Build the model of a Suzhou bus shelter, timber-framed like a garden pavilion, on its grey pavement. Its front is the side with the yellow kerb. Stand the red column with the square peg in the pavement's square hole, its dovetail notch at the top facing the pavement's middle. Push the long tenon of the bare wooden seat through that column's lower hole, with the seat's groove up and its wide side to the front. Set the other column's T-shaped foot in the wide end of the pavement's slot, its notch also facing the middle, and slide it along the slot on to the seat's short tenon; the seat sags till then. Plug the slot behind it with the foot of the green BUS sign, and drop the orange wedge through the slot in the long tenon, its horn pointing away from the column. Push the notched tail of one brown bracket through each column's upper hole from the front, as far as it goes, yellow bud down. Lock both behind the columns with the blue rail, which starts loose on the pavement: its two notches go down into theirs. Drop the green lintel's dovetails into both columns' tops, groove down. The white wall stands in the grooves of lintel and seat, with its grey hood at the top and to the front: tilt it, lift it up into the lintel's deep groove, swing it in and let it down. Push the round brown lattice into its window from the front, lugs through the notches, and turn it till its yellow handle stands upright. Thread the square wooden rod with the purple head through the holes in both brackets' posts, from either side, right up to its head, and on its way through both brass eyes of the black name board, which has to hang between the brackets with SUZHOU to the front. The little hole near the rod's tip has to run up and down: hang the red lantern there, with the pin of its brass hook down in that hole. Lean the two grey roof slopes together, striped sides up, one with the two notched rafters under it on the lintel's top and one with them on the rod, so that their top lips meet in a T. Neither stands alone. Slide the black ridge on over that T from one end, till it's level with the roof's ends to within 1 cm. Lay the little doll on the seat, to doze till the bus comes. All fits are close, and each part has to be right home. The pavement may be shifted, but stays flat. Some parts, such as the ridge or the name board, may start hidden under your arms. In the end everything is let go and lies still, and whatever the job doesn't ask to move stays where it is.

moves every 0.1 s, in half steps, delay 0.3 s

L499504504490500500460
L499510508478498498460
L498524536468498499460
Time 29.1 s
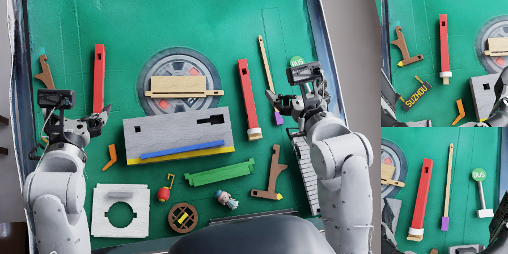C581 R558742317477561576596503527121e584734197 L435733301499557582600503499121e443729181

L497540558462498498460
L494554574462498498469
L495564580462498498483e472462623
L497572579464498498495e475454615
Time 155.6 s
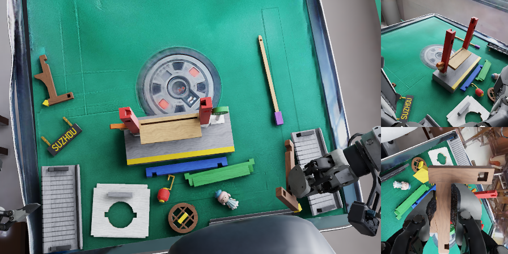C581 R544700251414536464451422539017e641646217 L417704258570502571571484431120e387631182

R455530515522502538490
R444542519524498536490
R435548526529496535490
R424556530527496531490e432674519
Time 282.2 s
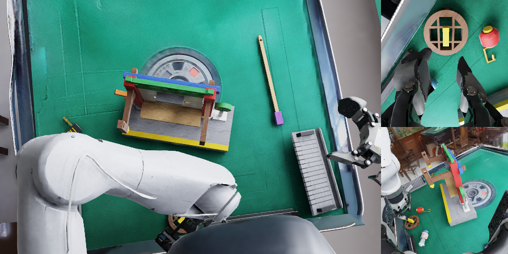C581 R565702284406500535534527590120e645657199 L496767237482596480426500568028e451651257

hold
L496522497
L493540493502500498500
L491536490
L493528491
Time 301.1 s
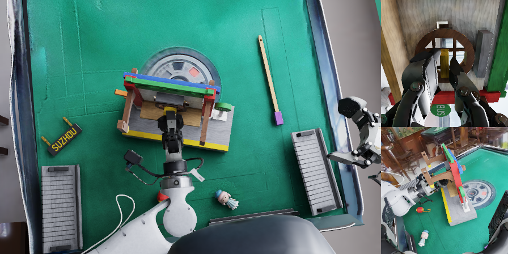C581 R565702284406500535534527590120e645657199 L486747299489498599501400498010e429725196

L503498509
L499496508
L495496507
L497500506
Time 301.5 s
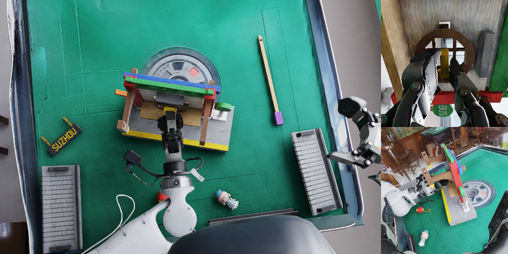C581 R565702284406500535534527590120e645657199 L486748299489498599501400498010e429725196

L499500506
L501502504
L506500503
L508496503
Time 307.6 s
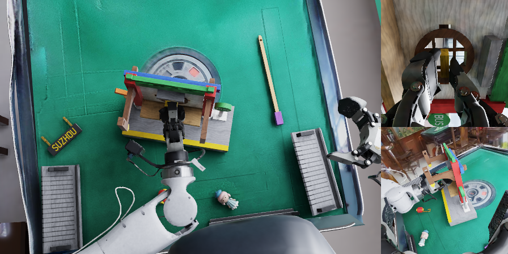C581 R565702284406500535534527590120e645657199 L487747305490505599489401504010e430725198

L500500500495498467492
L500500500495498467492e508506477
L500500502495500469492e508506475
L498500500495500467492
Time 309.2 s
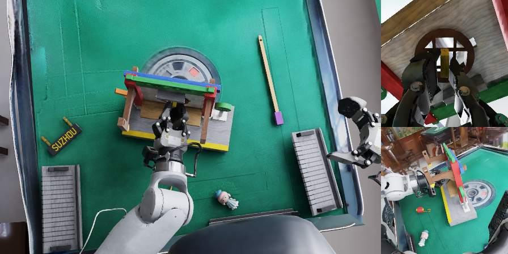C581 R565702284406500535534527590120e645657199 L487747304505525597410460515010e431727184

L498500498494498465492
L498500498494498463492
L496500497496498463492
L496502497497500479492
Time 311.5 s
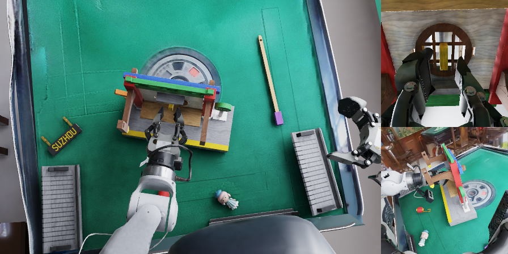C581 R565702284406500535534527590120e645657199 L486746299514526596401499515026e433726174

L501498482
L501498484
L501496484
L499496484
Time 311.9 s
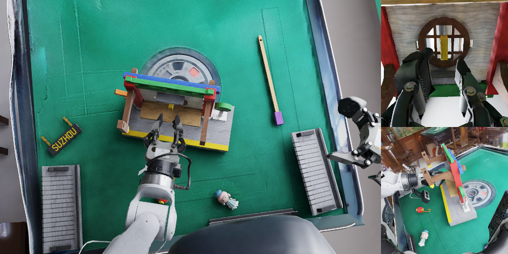C581 R565702284406500535534527590120e645657199 L485745296514526596401499515026e431725170

L500498490
L501500494
hold
hold
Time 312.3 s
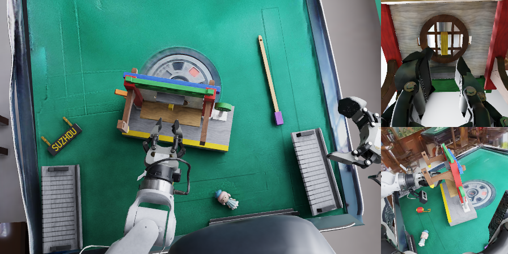C581 R565702284406500535534527590120e645657199 L485744293514526596401499515026e430725169

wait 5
R499508504495510491460 L493494481501498508500
R499514508491522482460 L484488461501498516500
R494534513482526475460 L476486451501496533500
R491556521473528469460 L463482451502494549500
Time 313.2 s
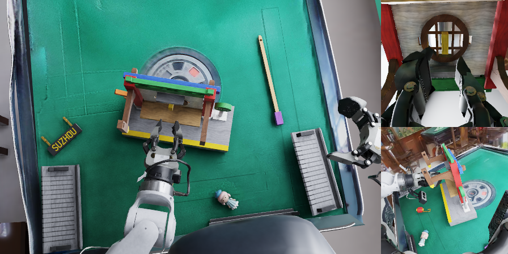C581 R565704285409505540540527588099e645655197 L484743290512526596401495514026e428723167

R485580528463526464463 L460476457503492557500
R481596531456522460477 L457476465504490561500e493490479
R476600535454516460492 L456476473506490564500e506494477
R472600534455514462500 L454480474505490566500
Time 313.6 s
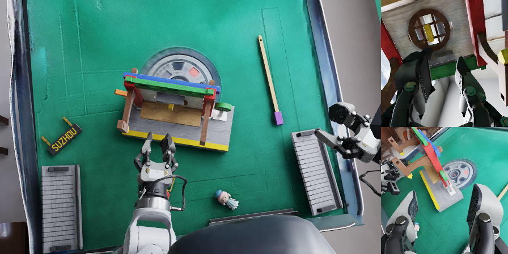C581 R565716290422532553562531572049e645654198 L476739282499526597407463509026e424720163

R472600536455512462500 L455480478508490564500
R470602534454512462500 L454482482508488564500
R470596538455512462500 L452484484508488564500
R470594534456512460500 L450482486510490564500
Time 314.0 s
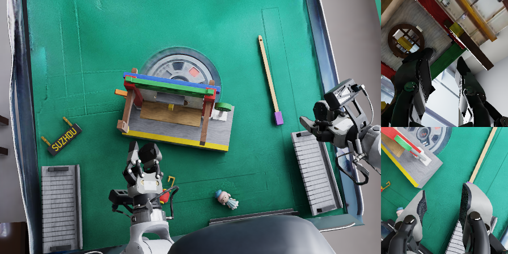C581 R564740296446572543581530550042e643665212 L467733277482514597435424499026e423719160

R473586528459514463500 L447482489511492567540e490486484
R472580522461514463500e408574607 L447482491511492569540e488486484
R479564515469512469500e415556585 L447484491513492567540
R476550508473514477500 L444480493515494567540
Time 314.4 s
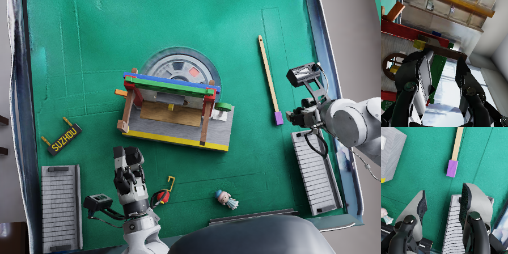C581 R562760302476595520593517532042e634681235 L458728275473494596478403487038e421716158

R489538504479512480500 L444480495515496567540
R493530505484508483500 L444478497517498568537
R495516503493504491500 L445480499517500568522
R495504503 L443478501519502568510e456466509
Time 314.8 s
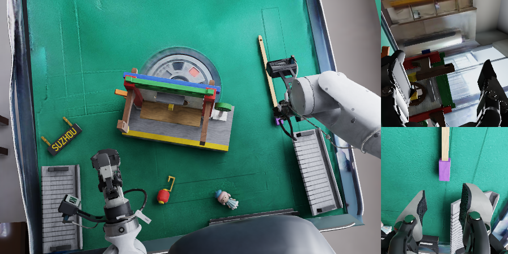C581 R561772303497600500598503520042e620690249 L448723273478470593526407476099e415712157

Re498482510 L443474503520506566500e454460511
Re500480510 L441478503518508566500
R506498503 L443478503517512568500
R504498503 L442476507517514568500
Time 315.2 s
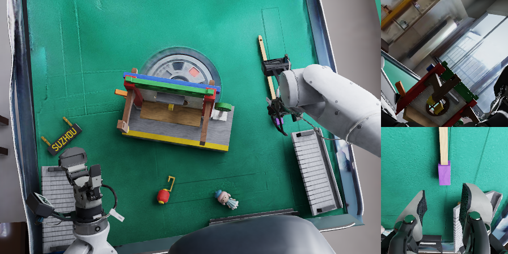C581 R559774303500600497598501518042e615690253 L438718272501452588565434463120e405704160

L442474511518518566500
L442474511516520565500e459446528
L443478513512520561500e468452525
Re499484508 L443480513511520557500
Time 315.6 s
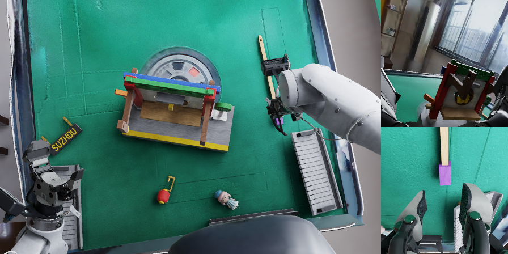C581 R560774303500600498598500518042e615688254 L428714273535450579581475448120e394693164

Re499482508 L453484515509516546500
R506500503 L461484518506512535500
L478492511503506519500
L489492506
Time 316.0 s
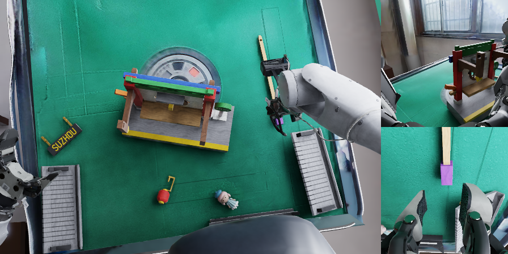C581 R560774303500600497598500518042e615687255 L418711275566466567574513434120e388684170

L498496502
Le505508497
Le505510497
hold
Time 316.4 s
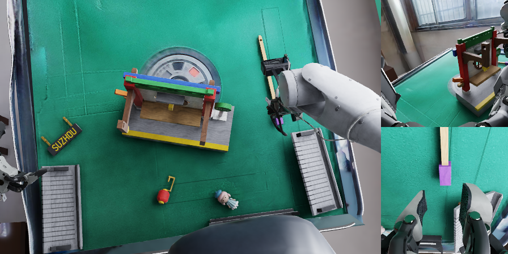C581 R560774303501600498598500518042e615686255 L416710276569470566572517433120e387682172

hold
hold
R500522500
R502538498
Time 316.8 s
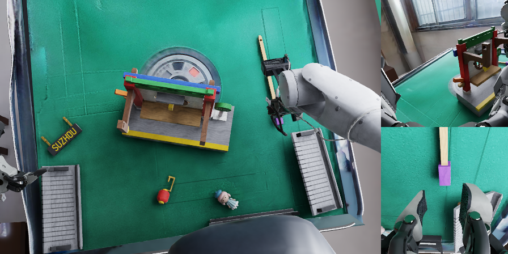C581 R560774303501600498598500518042e615687255 L416710276569470566572518433120e387683172

R499538492
R497532493
R497528495
R497526495
R497518495
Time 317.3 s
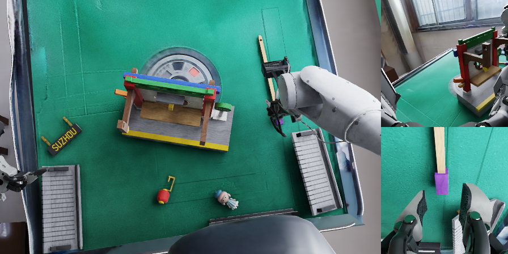C581 R561781304501600498598500518042e614689255 L416710276569469566572518433120e387683172

R495516495
R497516495
R497516495
R496516497
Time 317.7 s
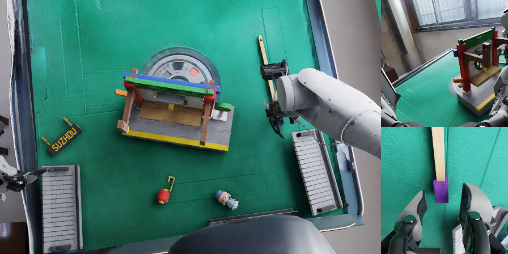C581 R561784303501600498598500518042e613691255 L416710276569469566572518433120e387683172

R494516497
R497512495
R497506495500498500460
R496502497500498500460
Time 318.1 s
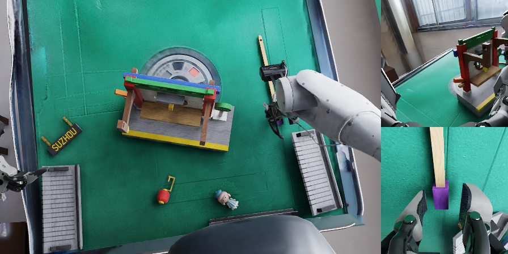C581 R561787303501600498598500518042e613692255 L416710276569469566572518433120e387683172

R496502497500498500472
R496502497500498500483
R496502497500498500483
R496500497500498500483
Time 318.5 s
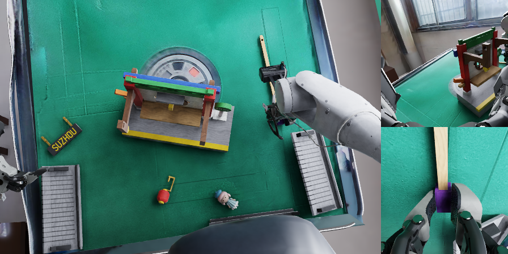C581 R561787303501600498598499518018e612692255 L416710276569469566572518433120e387683172

R496500497
R496502497
R496502497
R496500497
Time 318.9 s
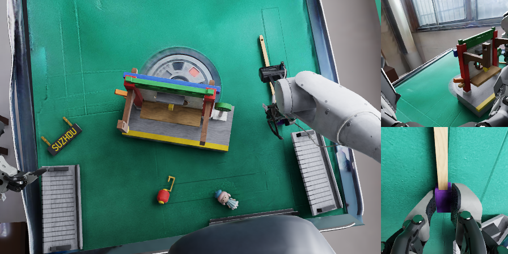C581 R561787303501600498598499518018e613692255 L416710276569469566572518433120e387683172

R496500497
R496500497
R496500497
R496502497
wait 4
R498476498
R500452498
R503436507502494500490
R505434507502488500490
R513420492502472500490
R524406480504458501490
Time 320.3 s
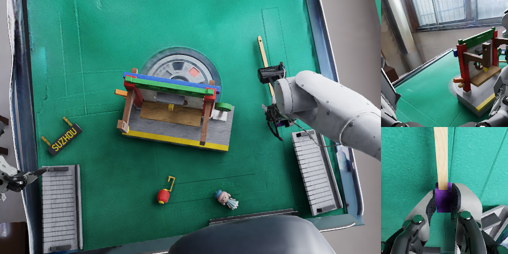C581 R560781302501600497598500521018e615688254 L416710276569469566572518433120e387683172

R536398465504456501490
R544398456502458498490
R547402449504460499490
R544406444504462501490
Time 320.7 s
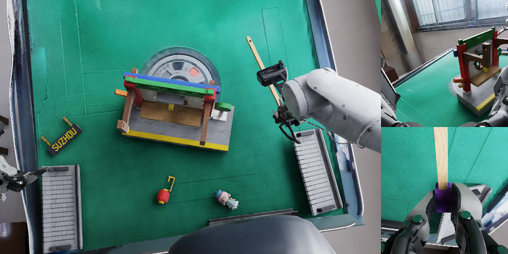C581 R564761295502600497586500550018e624679250 L416710276569469566572518433120e387683172

R542408440504462501490
R540406440504460501490e548454429
R532414442504460501490e541452434
R527422448504462499490
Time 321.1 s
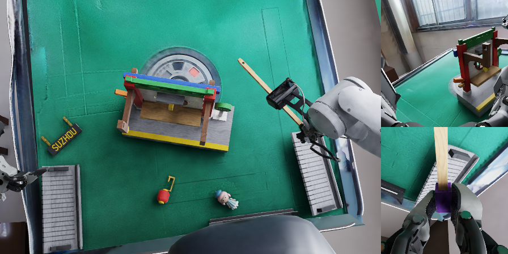C581 R572744282502600498567500574018e634669239 L416710276569469566572518433120e387683172

R515434456504464499490
R505440466506464501490
R487452480506464501490
R476462488506466501490
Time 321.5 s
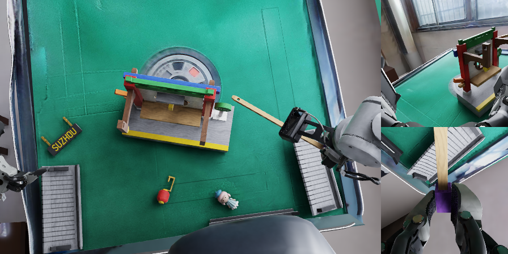C581 R576732271503600498546500589018e639662230 L416710276569469566572518433120e387683172

R470478495504470499490
R469488501502476498490
R481494503502486500490
R493496503
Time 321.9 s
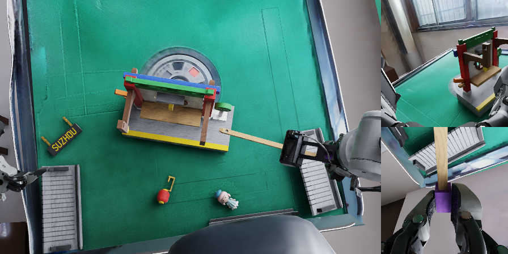C581 R572725268503600501523498597018e640656228 L416710276569469566572518433120e387683172

R499496504e498492500
R500496502e498490500
R500496502
R499498504
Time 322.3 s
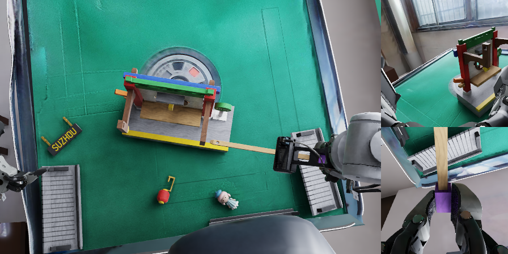C581 R570724268502600502516498599018e638653231 L416710276569469566572518433120e387683172

R500498502
hold
hold
hold
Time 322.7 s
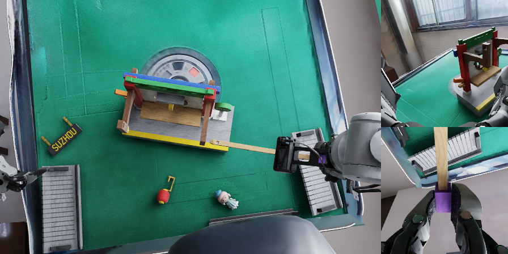C581 R570724268502600502516497599018e638652231 L416710276569469566572518433120e387683172

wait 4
R496496501
R493494503
R491494507
R491494507e490470511
R491496505e489466508
R495498505
R493500505
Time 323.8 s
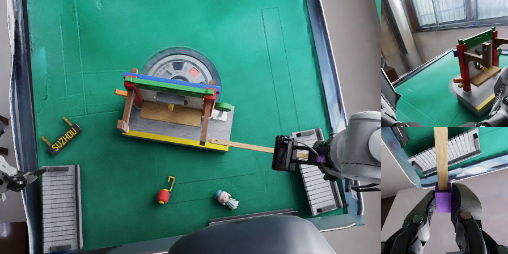C581 R568723268502600502516498599018e637650232 L416710276569469566572518433120e387683172

R491500503
R492500501e487468508
R491500503e485462508
R495498505
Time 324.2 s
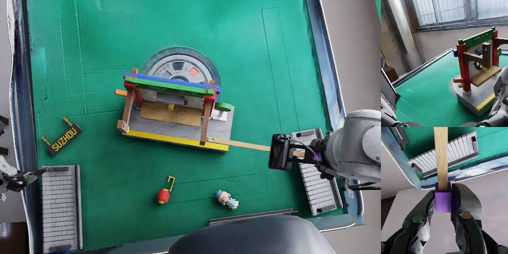C581 R566723269502600502516497599018e635645233 L416710276569469566572518433120e387683172

R493500505
R496500501
Re493484503
Re494486501
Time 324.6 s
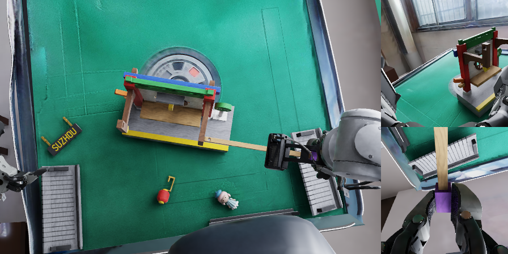C581 R565723269502600503516497599018e633641234 L416710276569469566572518433120e387683172

hold
hold
hold
R496500499
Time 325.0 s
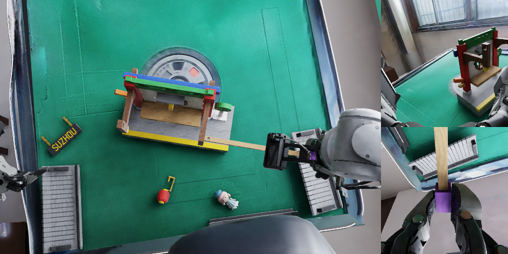C581 R565723269502600503517497599018e633639235 L416710276569469566572518433120e387683172

R492500497500504500490
R490500496
R488500496e485470504
R478500498e473460514
R475500504
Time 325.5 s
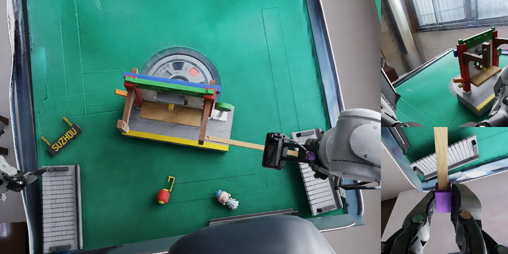C581 R563723269502600502518497598018e631637236 L416710276569469566572518433120e387683172

R468500509
R466500509
R468500507
R473502506
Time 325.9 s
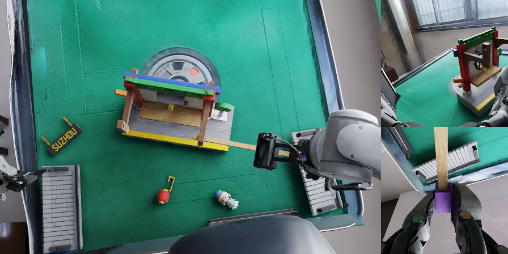C581 R559723269502600502519497598018e626632239 L416710276569469566572518433120e387683172

R477502504e473480516
R487506504502500502490e489490504
R497508506501500504490
R502512502501498506490
